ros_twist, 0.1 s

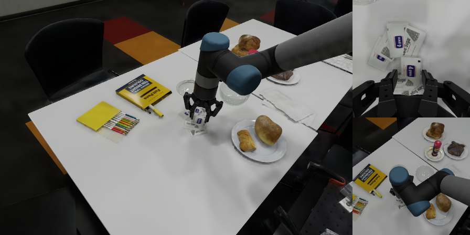R 651 83 33, 0 1 -100, -81 -59 0, 42. Camera 253 530 608, 54 -46 -71, -59 -81 7

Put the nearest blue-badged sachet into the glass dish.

twist: {linear: {x: 0.001, y: 0.000, z: -0.004}, angular: {x: 0.00, y: 0.00, z: 0.00}}
gripper: {position: 0.042}
